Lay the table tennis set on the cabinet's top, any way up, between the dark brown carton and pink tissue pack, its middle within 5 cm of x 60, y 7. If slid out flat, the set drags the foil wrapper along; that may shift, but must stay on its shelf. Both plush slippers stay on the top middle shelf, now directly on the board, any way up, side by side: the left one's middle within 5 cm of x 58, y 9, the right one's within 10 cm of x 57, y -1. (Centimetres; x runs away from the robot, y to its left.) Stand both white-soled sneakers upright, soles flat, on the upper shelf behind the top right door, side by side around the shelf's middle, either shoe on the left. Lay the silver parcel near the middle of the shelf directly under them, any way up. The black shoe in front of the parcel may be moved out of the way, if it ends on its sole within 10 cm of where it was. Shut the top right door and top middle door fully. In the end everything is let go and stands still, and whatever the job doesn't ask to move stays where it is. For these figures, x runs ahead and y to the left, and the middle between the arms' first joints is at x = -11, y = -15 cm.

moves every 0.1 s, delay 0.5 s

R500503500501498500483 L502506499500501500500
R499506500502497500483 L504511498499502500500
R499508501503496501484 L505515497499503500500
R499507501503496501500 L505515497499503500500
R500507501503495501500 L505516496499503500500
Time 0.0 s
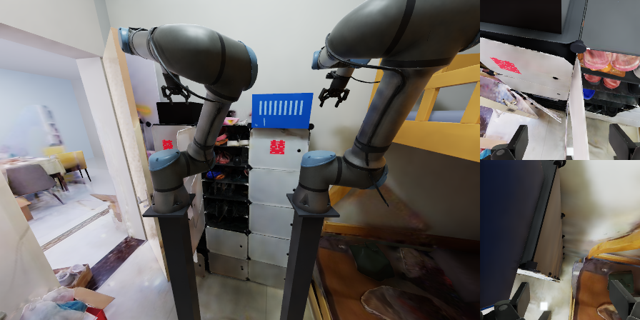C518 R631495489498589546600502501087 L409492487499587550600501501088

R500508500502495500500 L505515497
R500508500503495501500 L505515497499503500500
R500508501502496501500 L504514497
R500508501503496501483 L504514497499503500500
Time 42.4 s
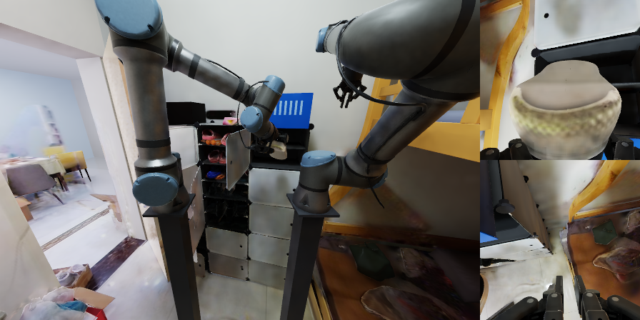C518 R630494449513594532593500463016 L547536440548539579414500552067

L501500506503499498490
L502501512506497497490
L502502517509496496490
L502503518508495496490
L501502513506497497490
L501502513506497497490
L501502513507497497490
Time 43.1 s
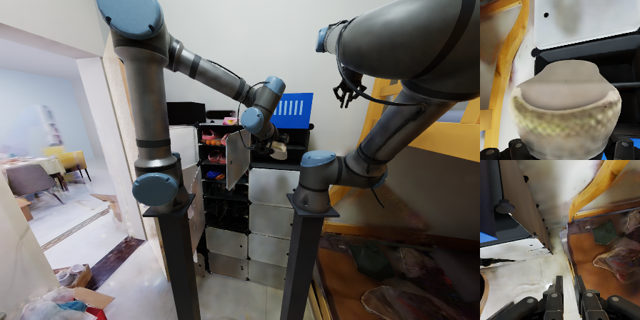C518 R630494449513594532593500463016 L548536440547537580414500551067

L501503517508495496490
L502503517508495497490
L501503513506496498490
L501502513506497498490
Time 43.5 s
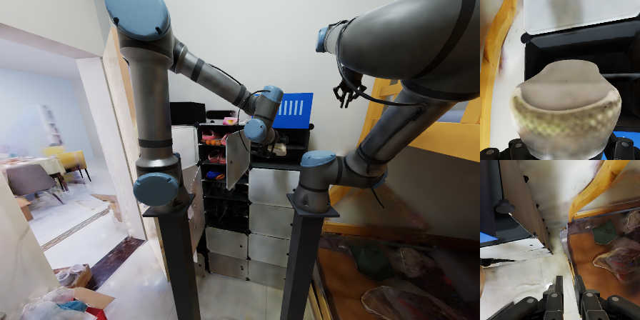C518 R630494449513594532593500463016 L548536446545527585412499547067

L501503513506496497490
L502503517507496497490
L502503516507495497490
L501502514506496497490
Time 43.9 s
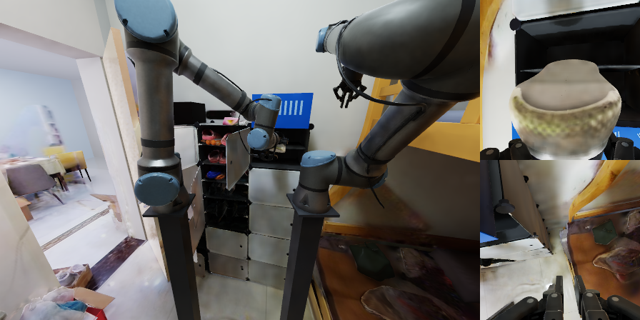C518 R630494449513594532593500463016 L549537451541517589409499542067

L501503514505496498490
L501504515504496499490
L502504517505496499490
L502503517505495498490
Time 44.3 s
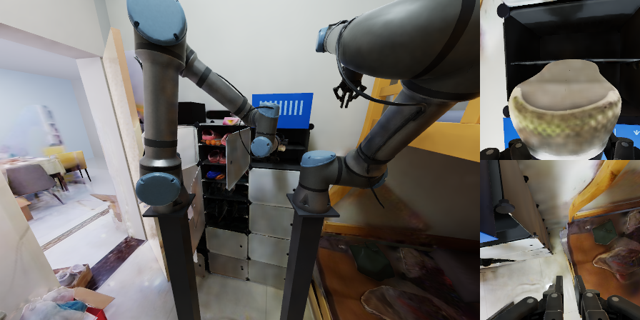C518 R630494449513594532593500463016 L550537455538510592408499538067

L502503517505495498490
L502504517504495499490
L502503513504497499490
L502502513503497499490
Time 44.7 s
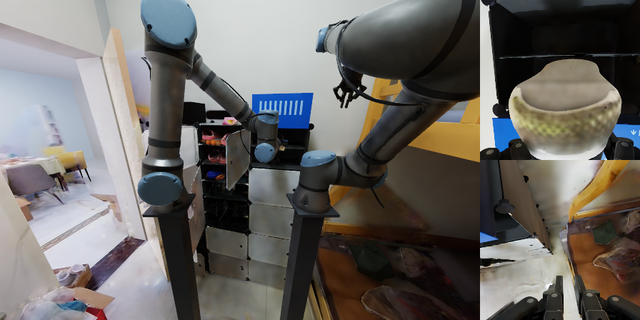C518 R630494449513594532593500463016 L550538461533501594406499533067

L502502513502497499490
L503503517502497500490
L503503517502497500490
L503502517502497500490
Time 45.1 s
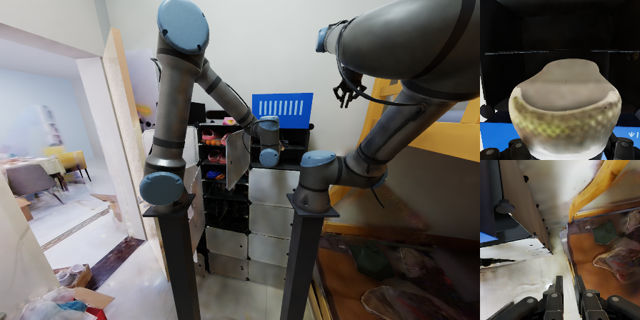C518 R630494449513594532593500463016 L551539467528495596404500528067

L503502516502497499490
L503502517502497499490
L502502513502498500490
L503501513
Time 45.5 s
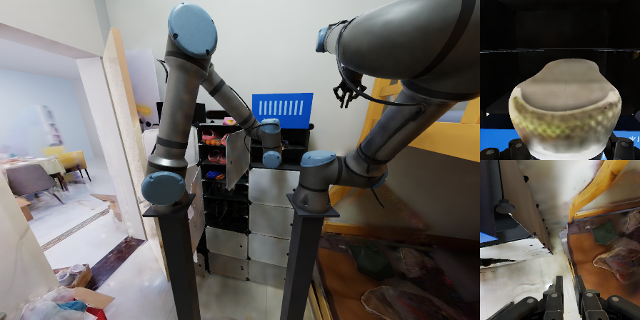C518 R630494449513594532593500463016 L552540472524492597403500524067

L503501513500499500490
L504501516
L504501516
L504501517500499501490
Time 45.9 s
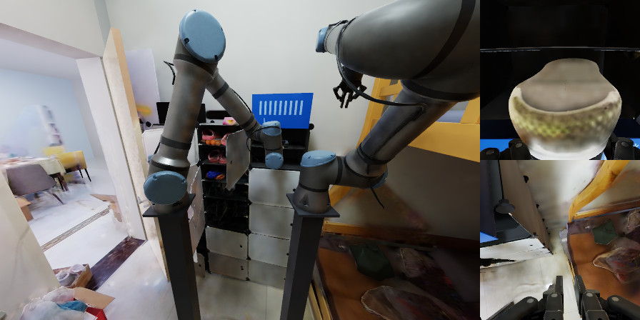C518 R630494449513594532593500463016 L553540478520489597402500520067

L504501517
L504501517499499500490
L503501514
L504501514
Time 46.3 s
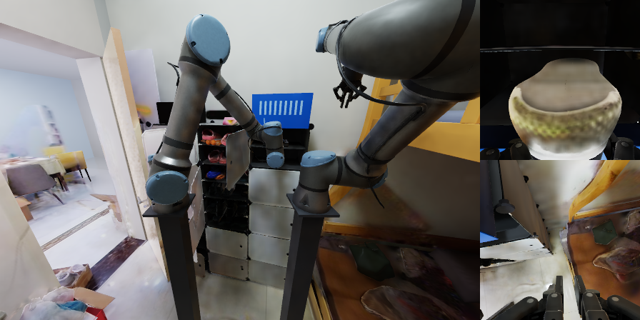C518 R630494449513594532593500463016 L554540483519489598402500519067

L503502515500499501490
L504502517
L504502517
L504502516500499500490
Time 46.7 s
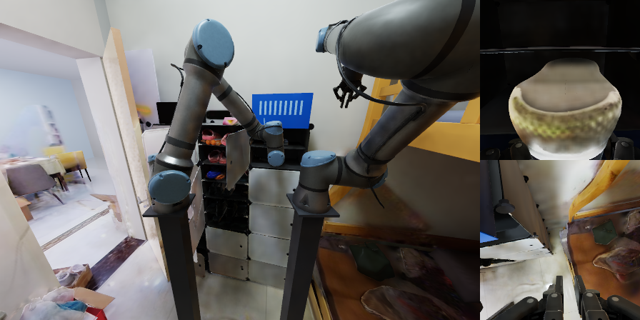C518 R630494449513594532593500463016 L555540489518490598402500518067

L504502517
L503502516
L503502514
L503502514
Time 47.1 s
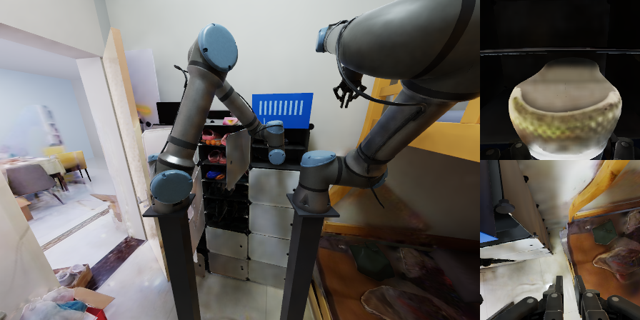C518 R630494449513594532593500463016 L557541494517490598401500517067

L503503515500499500490
L502503517
L503504516
L503503517501499500490
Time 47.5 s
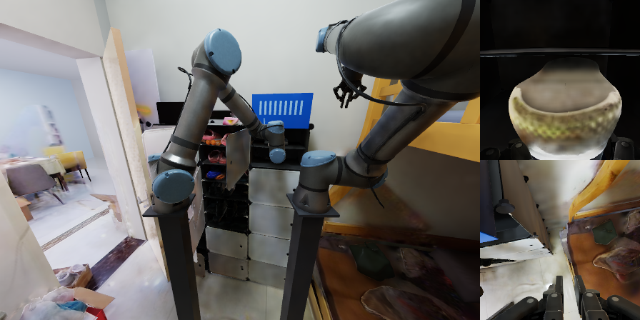C518 R630494449513594532593500463016 L558541500516490598401500516067

L503504517
L503503517
L502503514500499500490
L502503514
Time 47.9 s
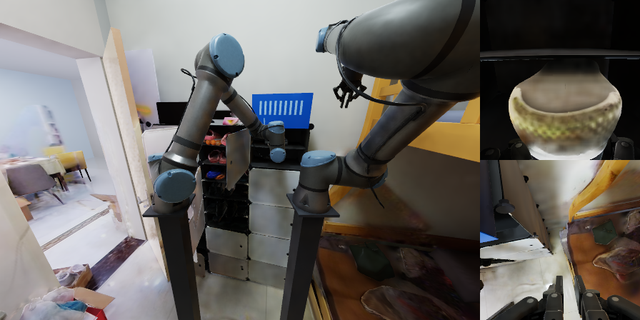C518 R630494449513594532593500463016 L559542505515490598401500515067

L502504514
L502503515
L502503514
L501503513501500500490
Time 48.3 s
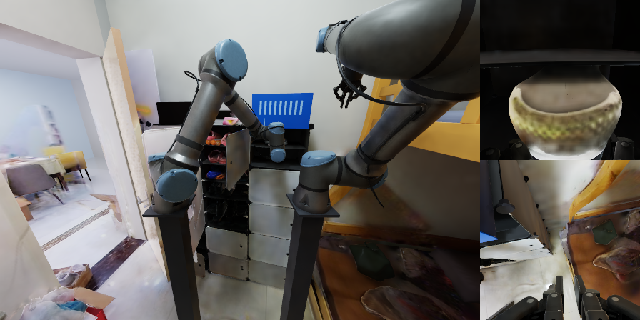C518 R630494449513594532593500463016 L560542511514489598401500514067

L502503511
L502502510
L502501509
L501502509
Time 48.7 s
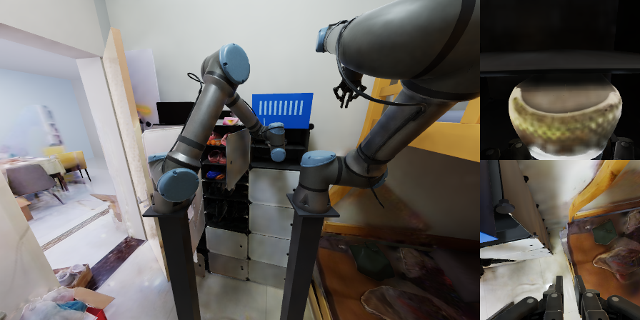C518 R630494449513594532593500463016 L561543516514489598401500514067

L501502507
L500503507
L500502506
L501502506
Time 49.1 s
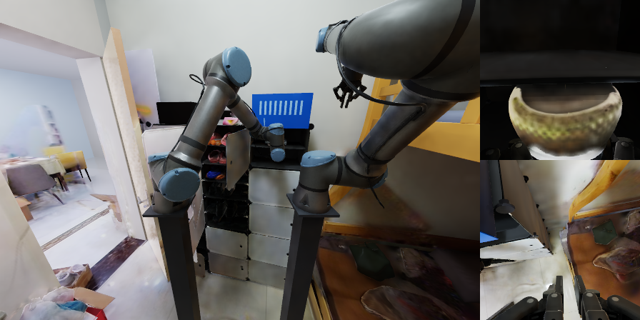C518 R630494449513594532593500463016 L561544519513488598401500514067

L501501504
L501502504
L500502504
L500503504
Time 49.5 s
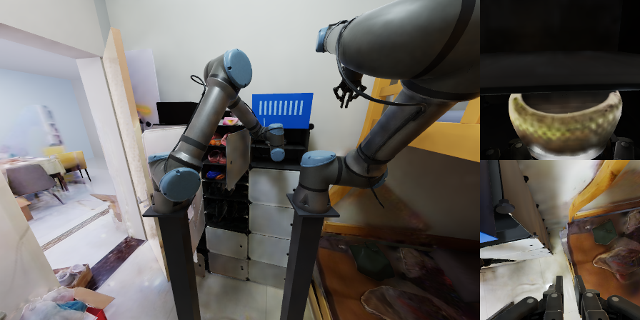C518 R630494449513594532593500463016 L561544522513488598401500514067

L500503503
L500502503
L501502503
L500502503
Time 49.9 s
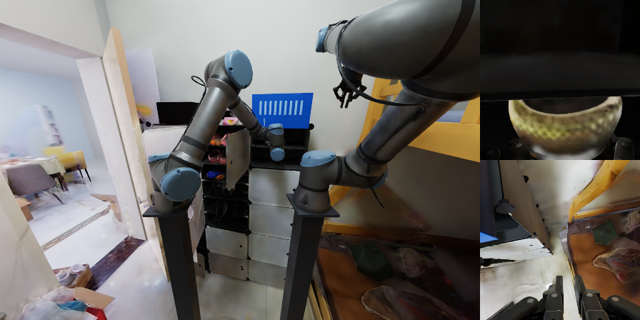C518 R630494449513594532593500463016 L562544523513488598401500514067

L501502503
L500502503
L501502504
L500503503
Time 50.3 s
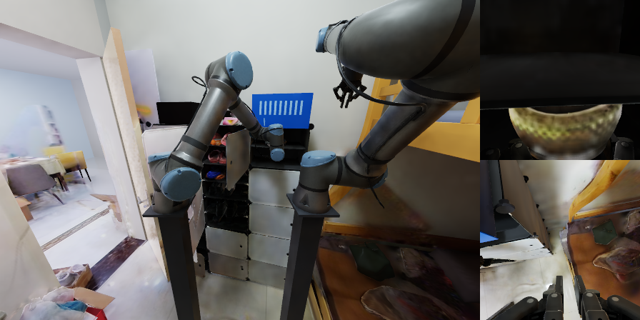C518 R630494449513594532593500463016 L562545524513488598401500514067

L500502503
L500503503
L500502503
L500502502
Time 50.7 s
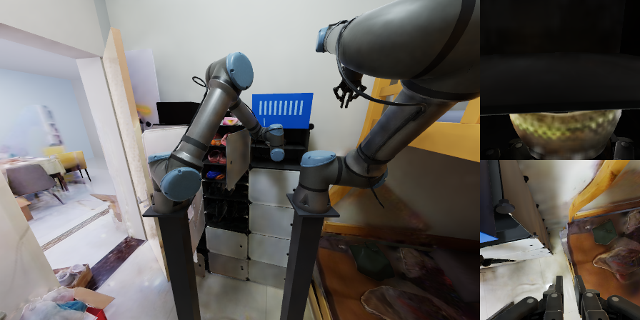C518 R630494449513594532593500463016 L562545525513488598401500514067

hold
hold
hold
L500501501500499500515
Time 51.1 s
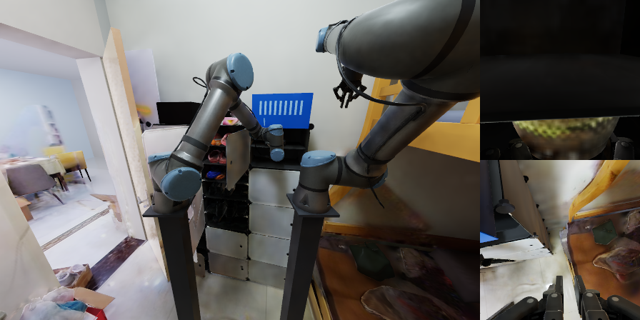C518 R630494449513594532593500463016 L562546526513488598401500514067

L500501500500499500515
L500500500500499500515
L500500499500500500511
hold
hold
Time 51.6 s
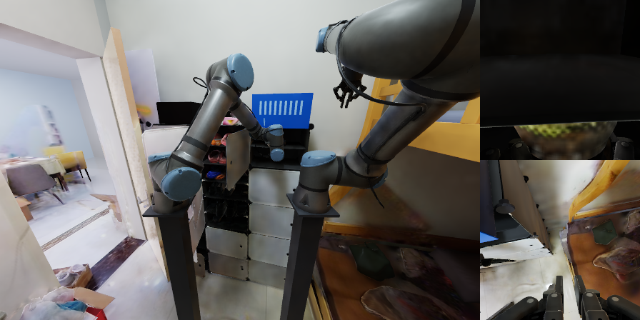C518 R630494449513594532593500463016 L562546527513488598401500514067

hold
hold
hold
hold
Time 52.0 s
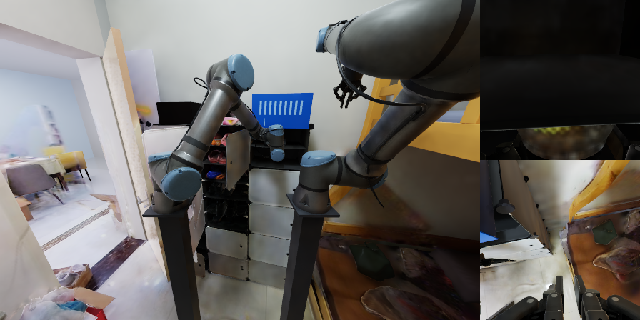C518 R630494449513594532593500463016 L562546527513488598401500513082

hold
L500499494
L499499488
L498499483499500500500
L497500484
L497500484498500500500
L497500484
L498499483498500501500
L498500487
L498499487498500501500
L497499487
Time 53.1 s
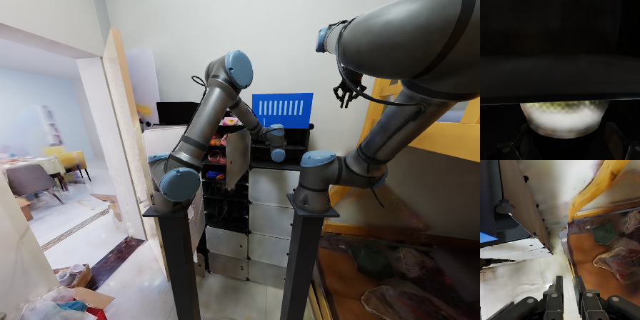C518 R630494449513594532593500463016 L561546521513489599401500513082

L497497483498501500500
L497498484498501500500
L497497484497501500500
L498498484
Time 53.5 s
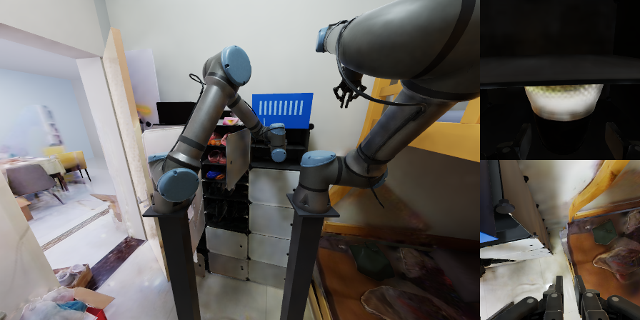C518 R630494449513594532593500463016 L561545516513491599401499513082

L497497483497500500500
L498499488
L494488477493502501500
L492477464489504502500
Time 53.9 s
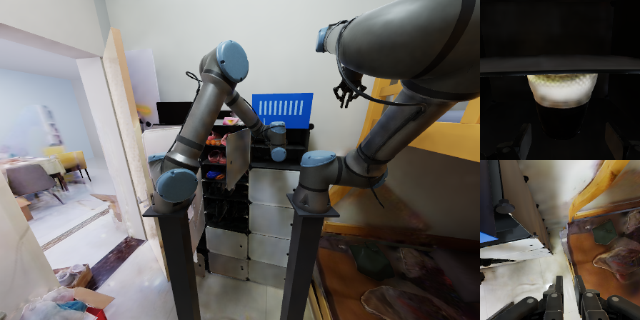C518 R630494449513594532593500463016 L560544510513493599401500513082

L486465453485506503500
L483464457485505503500
L476462464485505503500
L472460469485505503500
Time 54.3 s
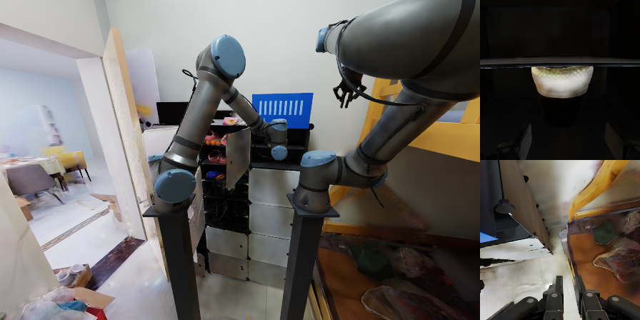C518 R630494449513594532593500463016 L559543505514496599401500514082

L467458474486505503500
L465457477487505503500
L461459481488505503500
L459460485489505502500
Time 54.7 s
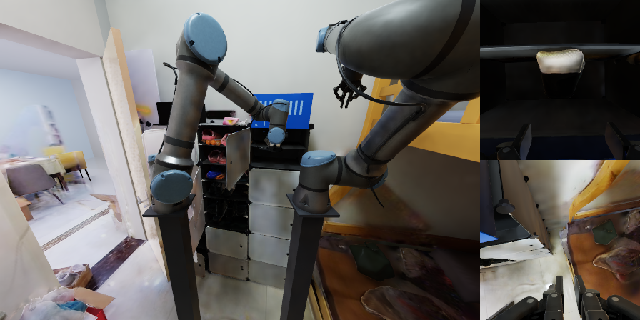C518 R630494449513594532593500463016 L554532490519514597402499520082

L455463491492504502500
L453465495493503502500
L449466498495503502500
L449467499494503502500
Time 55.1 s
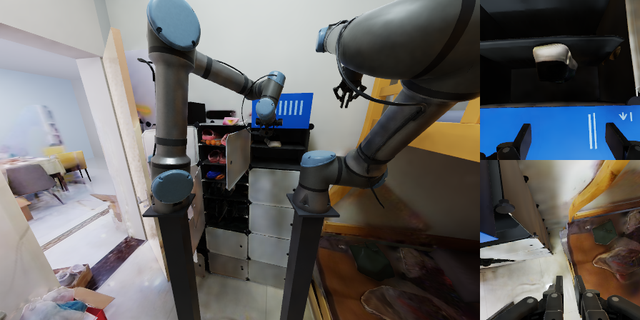C518 R630494449513594532593500463016 L542517480525532592403499526082

L449466499495504502500
L450467499494504502500
L450466499495504502505
L449466499495503502505
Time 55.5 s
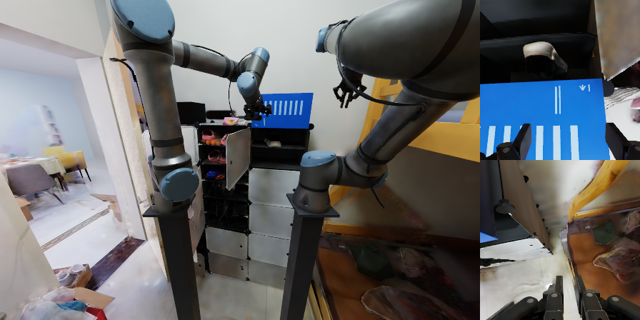C518 R630494449513594532593500463016 L526504477528542586405500531082

L449466499495503502505
L449466499495503502500
L468478500497502501500
L486491500
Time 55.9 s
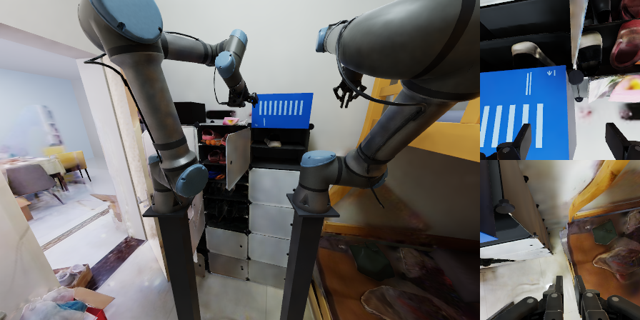C518 R630494449513594532593500463016 L508492476531548582407500536082

hold
hold
hold
hold
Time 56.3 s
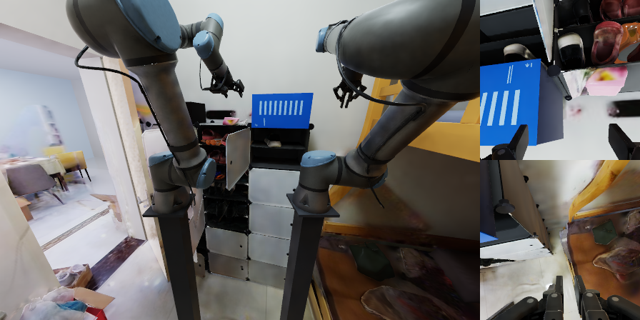C518 R630494449513594532593500463016 L490480476533554578408500539087

L501503504
L502509511500501499500
L505518522502501498500
L506527532503502497500
L508536539504502496500
L506543544505502496500
L505550545506503495500
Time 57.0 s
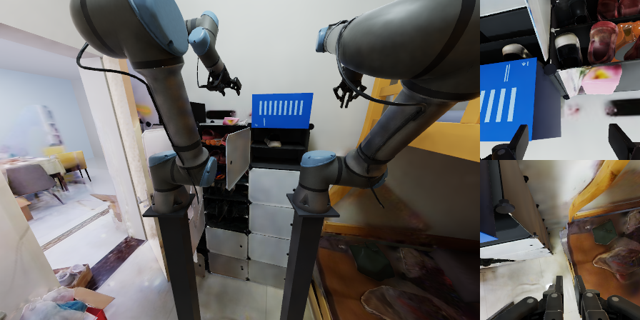C518 R630494449513594532593500463016 L488479476533554577408500540087

L502554544507503495500
L500557540507504495500
L498559535508503496500
L496559529508503497500
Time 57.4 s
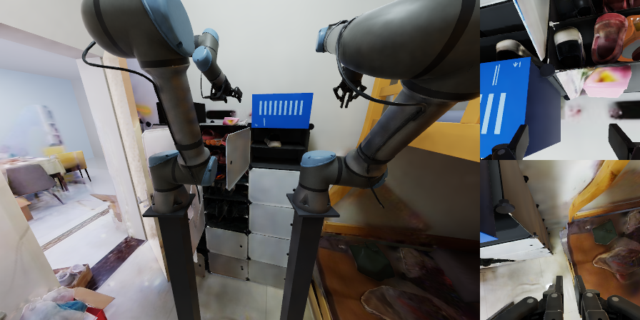C518 R630494449513594532593500463016 L490489488537550579409502542087

L495556521508503497500
L495552514507504498500
L494547508506504498500
L495540503506503498500
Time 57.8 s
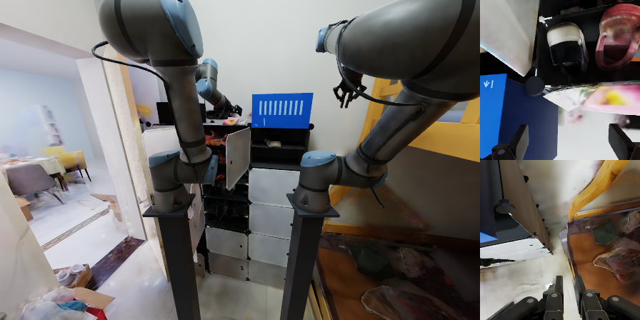C518 R630494449513594532593500463016 L491508503543540581411503546087

L495533500505502498500
L497524498504501499500
L498515499
L500506499
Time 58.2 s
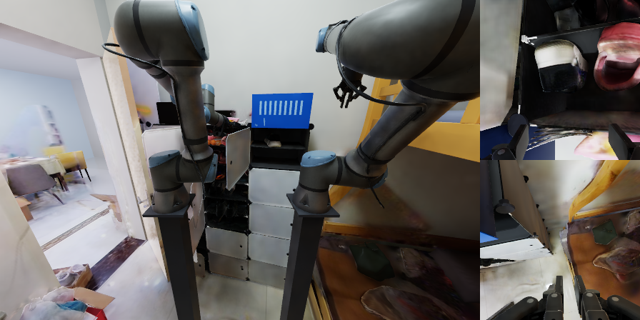C518 R630494449513594532593500463016 L489528510548530582413502550087

hold
hold
hold
hold
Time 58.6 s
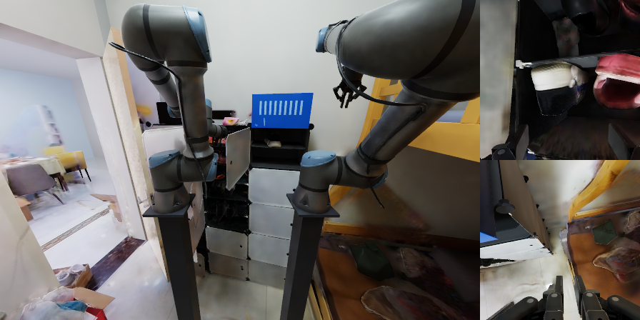C518 R630494449513594532593500463016 L488539510550525583414500552087

L503503505502502499500
L506505509504502498500
L508507513505503497500
L508507512504502497500
L508507513504503496500
L509507512504503496500
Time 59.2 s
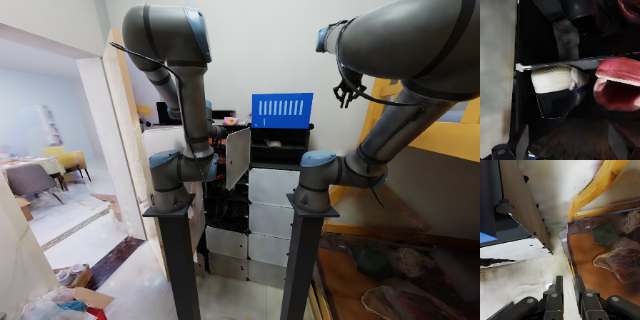C518 R630494449513594532593500463016 L488540510550524583414500552087

L509506512505503497500
L509506512504502498500
L509505513503502498500
L509504514502501497500
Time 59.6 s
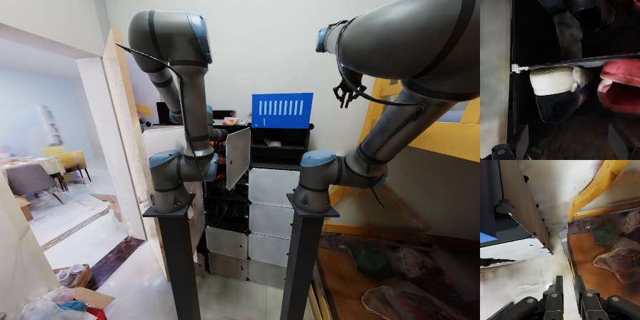C518 R630494449513594532593500463016 L491542515554518583416500554087

L509503514503501497500
L509504513503501498500
L509504513503502498500
L509504514503502498500
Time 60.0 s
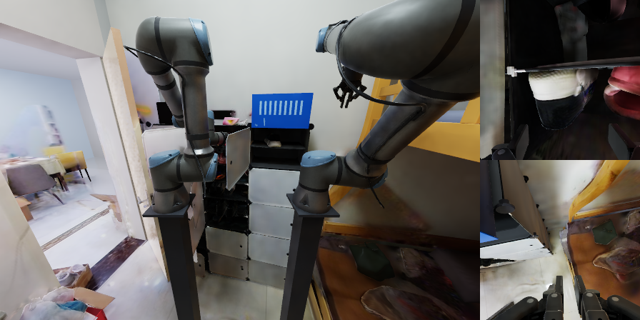C518 R630494449513594532593500463016 L494544519557511582418500557087

L507502510502501498500
L507502510
L507501511501499499500
L509502514
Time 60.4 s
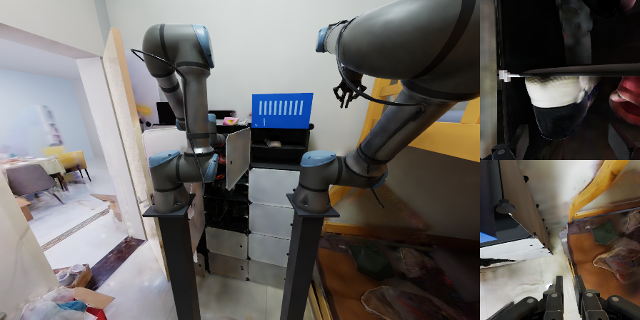C518 R630494449513594532593500463016 L497546524558507581419500558087

L509501514502499499500
L508501514
L507501512
L507501511501499499500
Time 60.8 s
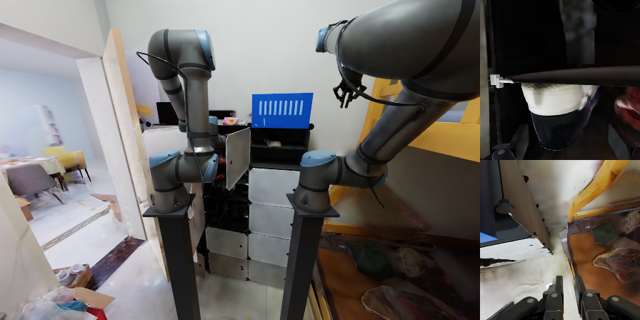C518 R630494449513594532593500463016 L500547527559504581419500559087

L506501508
L502501509501497499500
L499501509500496500500
L498502510500495500500
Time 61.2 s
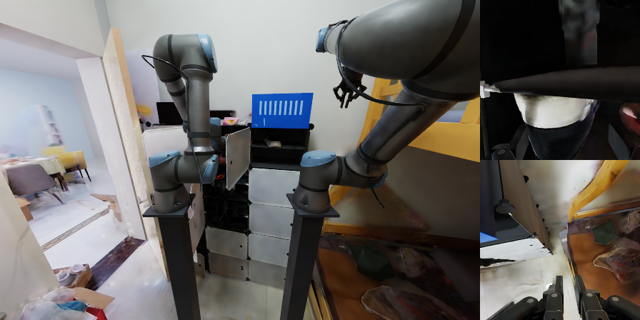C518 R630494449513594532593500463016 L502547532558502581419500558087

L499502509500495500500
L498502508501495500500
L498502507500495500500
L498502506500496500500
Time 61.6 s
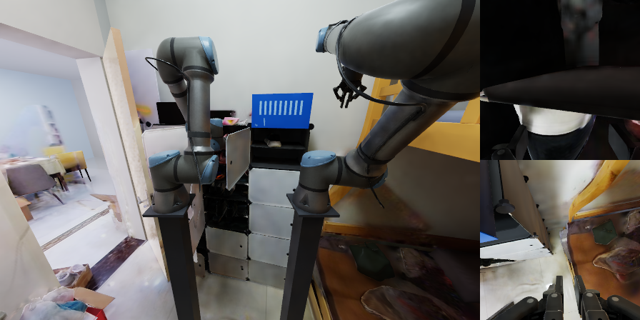C518 R630494449513594532593500463016 L504548535557501582418500557087

L498502505500496500491
L497501504500496500491
L496501504500496500491
L500500500500500500500
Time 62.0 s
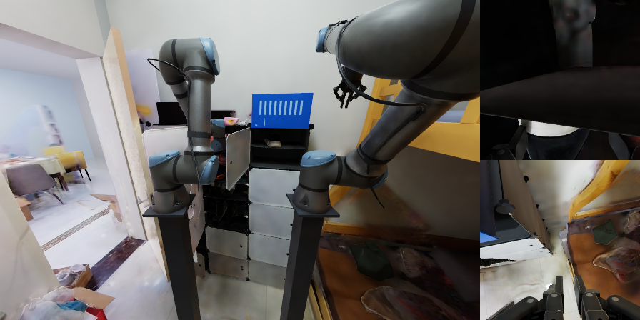C518 R630494449513594532593500463016 L504548538552500586414500552087

L500500500500500500504
L499499502500500500508
L497497497500499500506
L502495497
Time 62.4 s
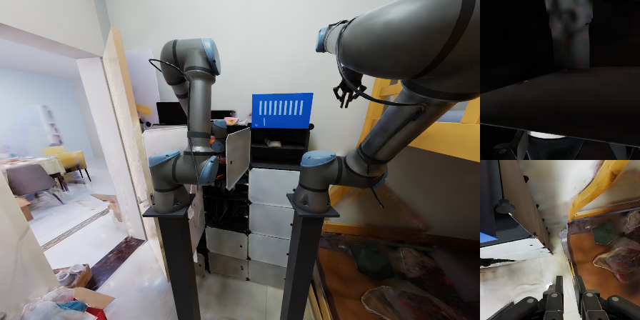C518 R630494449513594532593500463016 L504549539549500587413500549084

L503497494
L503498497
hold
hold
